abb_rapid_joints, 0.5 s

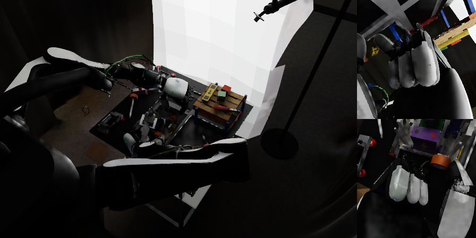R joints -42 -74 33 -95 -25 -74, 331 -22 28, 66 -28 -70, 7 -90 43, 31, tips 36 99 70, 38 43 76, 23 74 6, 39 72 -7, 54 70 -19. L joints 26 -88 98 76 -38 -9, 472 -28 35, -55 -43 -72, 46 -87 16, 13, tips 36 -93 72, 35 -53 74, 19 -74 13, 34 -73 -1, 49 -73 -14. Camera -164 -429 899, 55 34 -77, 53 -85 0
T_ROB_R: MoveAbsJ [-42.5,-73.9,33.1,-94.9,-24.9,-73.7], vmax, fine, tool0;
T_ROB_R: g_MoveTo 31.1;
T_ROB_R: Set_thumb [36.3,99.0,70.3];
T_ROB_R: Set_index [37.5,42.8,75.5];
T_ROB_R: Set_middle [23.1,74.3,5.8];
T_ROB_R: Set_ring [38.7,72.4,-6.8];
T_ROB_R: Set_little [54.2,70.5,-19.4];
T_ROB_L: MoveAbsJ [25.5,-88.1,98.0,75.5,-38.0,-8.6], vmax, fine, tool0;
T_ROB_L: g_MoveTo 13.2;
T_ROB_L: Set_thumb [36.4,-92.8,71.5];
T_ROB_L: Set_index [35.4,-53.0,74.3];
T_ROB_L: Set_middle [19.3,-73.6,13.4];
T_ROB_L: Set_ring [34.0,-73.2,-0.6];
T_ROB_L: Set_little [48.5,-72.9,-14.3];

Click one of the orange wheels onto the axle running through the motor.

T_ROB_R: g_MoveTo 0.0;
T_ROB_R: Set_thumb [36.3,99.5,70.3];
T_ROB_R: Set_index [37.5,42.5,75.6];
T_ROB_L: MoveAbsJ [19.9,-84.9,98.2,84.3,-40.0,-18.2], vmax, fine, tool0;
T_ROB_L: g_MoveTo 10.6;
T_ROB_L: Set_thumb [36.4,-93.0,71.6];
T_ROB_L: Set_index [35.5,-52.2,74.6];
T_ROB_L: Set_little [48.5,-72.9,-14.4];
